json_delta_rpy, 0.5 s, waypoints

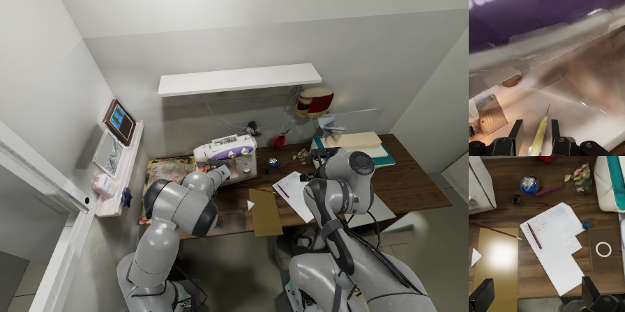R 345 -360 386, 45 -1 -90, -1 -100 1, 88. L 609 47 117, 68 -15 -72, -31 -95 -9, 32. Camera -127 -2 1159, 63 -3 -77, -8 -100 -3

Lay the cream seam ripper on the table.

{"left": {"position": {"x": -2.3, "y": 1.6, "z": -19.3}, "rotation": {"roll": 0.4, "pitch": 0.2, "yaw": 0.1}}}
